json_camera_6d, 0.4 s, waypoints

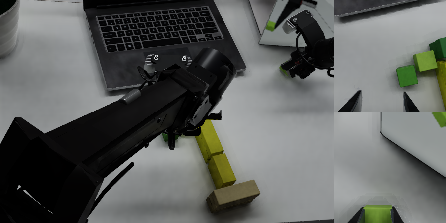R 280 -109 970, -49 10 87, 76 -45 48, 26. L -12 13 743, -21 7 98, 98 3 21, 41. Camera 708, 19 -54 -82
{"right": {"position": [0.280, -0.109, 0.970], "rotation": [-0.435, -0.889, -0.146, 0.756, -0.448, 0.478], "gripper": 0.026}, "left": {"position": [-0.012, 0.013, 0.743], "rotation": [0.017, -0.997, 0.073, 0.978, 0.032, 0.206], "gripper": 0.041}}

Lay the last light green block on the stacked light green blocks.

{"right": {"position": [0.203, -0.090, 0.888], "rotation": [-0.647, -0.686, -0.334, 0.450, -0.697, 0.559], "gripper": 0.015}, "left": {"position": [-0.123, 0.085, 0.685], "rotation": [0.377, -0.913, 0.158, 0.926, 0.376, -0.036], "gripper": 0.042}}
